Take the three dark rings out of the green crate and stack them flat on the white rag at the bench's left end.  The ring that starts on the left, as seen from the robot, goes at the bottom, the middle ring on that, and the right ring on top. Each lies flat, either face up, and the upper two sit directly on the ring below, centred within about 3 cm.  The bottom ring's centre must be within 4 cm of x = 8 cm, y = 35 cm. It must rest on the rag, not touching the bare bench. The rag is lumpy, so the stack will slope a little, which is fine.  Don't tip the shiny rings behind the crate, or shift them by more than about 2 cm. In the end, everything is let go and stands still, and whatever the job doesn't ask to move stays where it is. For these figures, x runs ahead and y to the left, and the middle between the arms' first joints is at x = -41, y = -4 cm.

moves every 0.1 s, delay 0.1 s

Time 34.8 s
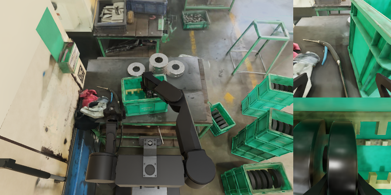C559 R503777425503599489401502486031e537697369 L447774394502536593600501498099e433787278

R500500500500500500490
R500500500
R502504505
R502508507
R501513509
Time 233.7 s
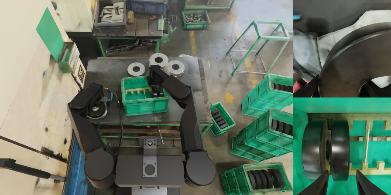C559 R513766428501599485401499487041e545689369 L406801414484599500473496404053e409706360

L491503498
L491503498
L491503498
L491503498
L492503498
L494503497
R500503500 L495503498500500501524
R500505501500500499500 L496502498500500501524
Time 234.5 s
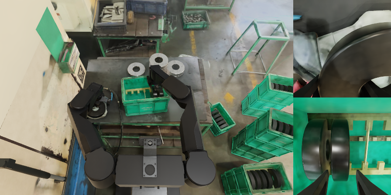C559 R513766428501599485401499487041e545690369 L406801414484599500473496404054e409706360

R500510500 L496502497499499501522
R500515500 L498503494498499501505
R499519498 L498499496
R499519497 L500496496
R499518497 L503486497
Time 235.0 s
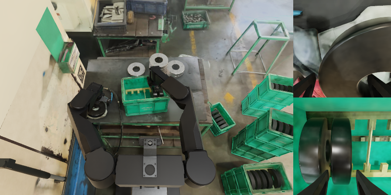C559 R514770428501599486401499487041e544692369 L405801414482598501473496404076e409705359

R499518498 L505476499
R499519498 L508467499501500498505
R499518497e499515500 L511464497501500498505
R499514498e501512500 L510473496
R496511497 L512474494
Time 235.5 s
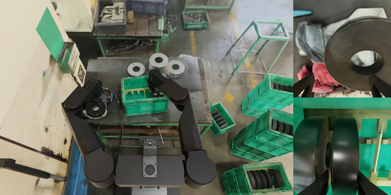C559 R514776428504599487401502486041e543696369 L407788414481598501474496403079e404698357

R499509498 L514471490e491478493
R499508498 L514465492e492473493
R499508497499500500496 L508463493500502502505
R499508497 L509473489499501500505
R499507497 L505483489
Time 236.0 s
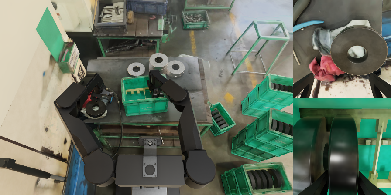C559 R514777428503599486401501486038e543698369 L415772411483599502474498403082e401688354

R499505499 L504487491
R498504499 L503488493e502482498
R498504499 L503489493e503482499
R499503498 L501489494
L504493495
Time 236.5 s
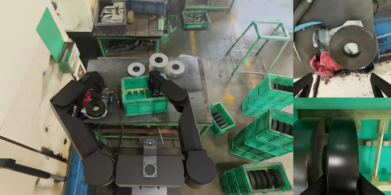C559 R514779427503599486401501487037e543699369 L417765409483598502474497403084e401681353

L503496494
L503497495
R499500500500500501463 L503495496
R500500500500500501463 L503495495
R500500499500500500470 L502495495
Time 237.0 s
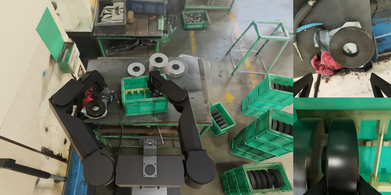C559 R514779427503599486401501487031e543699369 L418762408483598501474497404084e401678352

R500500500500500500470 L501498496
R500500500500500501469 L500501496
L499502496
L499501496
L499501496
L499501497
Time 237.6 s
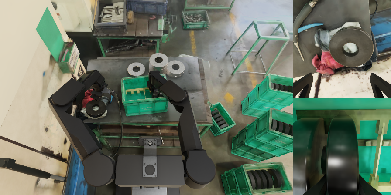C559 R514779427503599486401501487032e543699369 L419761408483598502473497404084e401677352

L499501498
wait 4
R500492504501500500490
R500485509503501501490
R501486509
R500489506
R500489506
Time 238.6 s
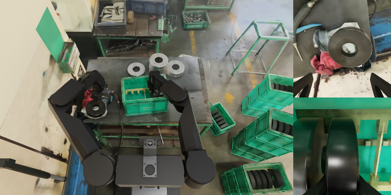C559 R514779427502599486401500488031e543699369 L419761407483598501473496404084e401677352

R499489506
R499489506
R500489506
R501490506
R500490506
R499490506
R500490506
R501491506
R501491505
R501491505
R500491505
R500491505
R501492505
R501492505
R501492505
R500492505
R501492504
R501492505
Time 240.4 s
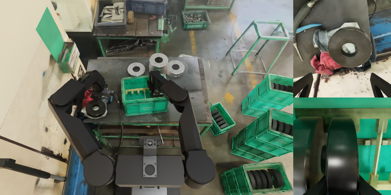C559 R514779428501599487401500488031e544699369 L419761407483598501473496404084e401677352

R501492504
R501491504e502496500
R500489502e509497501
R497488501502499501490e512497501
R496491500e508497501
R496495499
R499495500
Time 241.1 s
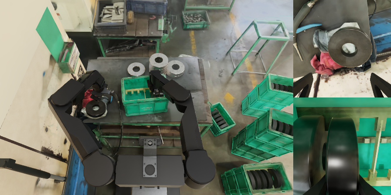C559 R514777428501599489401499487031e547699370 L419761407483598501473496404084e401677352

R499495500
R499495500
R498494500
R498494501
R498494501
R498494501
R498494501
R499495501
R499494501
R500495501
R499495501
R498491500499499500490e501497500
R498485499498499499490e503497500
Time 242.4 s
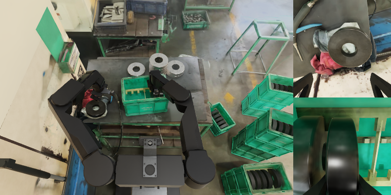C559 R514777428501599488401500487031e547699370 L419761407483598501473496404084e401677352

R497483500e504498500
R497484499e503498500
R496487502
R495483501e501495500
R496481503e502495500
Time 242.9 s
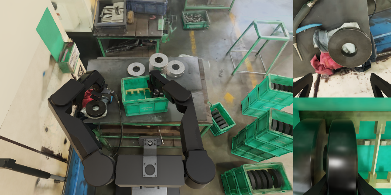C559 R514777427502599486401500486031e548699370 L419761407483598501473496404084e401677352

R495484503
R497489504
R497489504
R497489504
R497489504
R497489504
R497489504
R497489504
R497489504
R497489504
R498489504
R498488504e502495500
R500487504e507496500
R501487503e508496500
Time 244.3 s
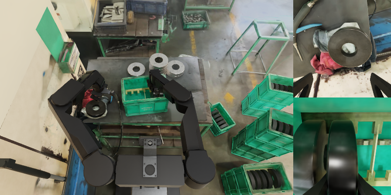C559 R514775427502599486401501487031e548700370 L419761407483598501473496404084e401677352

R499490501e506496500
R499493500
R499493500
R499493500
R499493500
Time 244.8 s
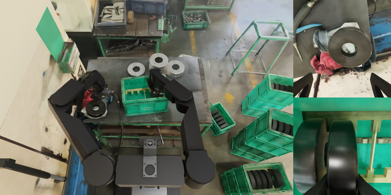C559 R514773427502599486401500487031e549699370 L419761407483598501473496404084e401677352

R499493501
R499493501
R499493501
R499493501
R499493501
R499493501
R498493501
R499493501
R499493501
R498491499e503497500
R498486497499500499490e504497500
R497484496498499499490e504497500
R497488498e503497500
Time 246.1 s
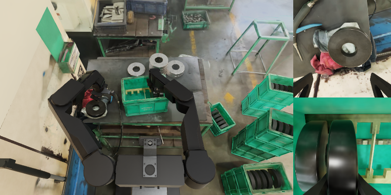C559 R514772426503599485401501487031e550699370 L419761407483598501473496404084e401677352

R498492500
R498493500
R498494500
R498493500
R498493500
R498494500
R498493500
R498494500
R498493500
R498493500
R498494500
R498494500
R498493500
R498491498e505497500
R498485495500499502490e513497500
R497483494e516498500
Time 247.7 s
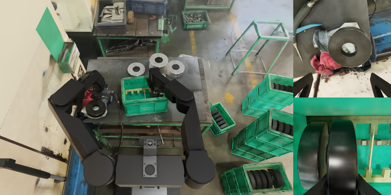C559 R514770426503599485401501487031e551699370 L419761407483598501473496404084e401677352

R497487496e510498500
R499485496e511498500
R495487497
R497492499
R496493499
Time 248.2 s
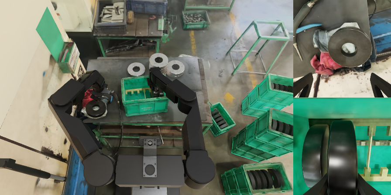C559 R514768425503599484401500487031e555700370 L419761407483598501473496404084e401677352

R497492499
R497492499
R497493499
R497493499
R497492500
R497493499
R497493500
R497492500
R497493499
R497489499502499501490e506497500
R497482499505499502490e515497500
R496479499506498502490e518497499
R496484499503498502490e511497500
R496489499
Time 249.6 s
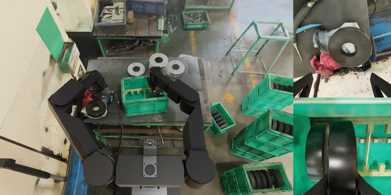C559 R514765425502599489401500487031e558699370 L419761407483598501473496404084e401677352

R496491499
R496492500
R496492500
R496491500
R496492500
R496492500
R496492500
R496492500
R496491500
R496492500
R496492500
R496492500
R496488499503499501490e506497500
R495481498507499501490e514497499
R495478498508498502490e517497499
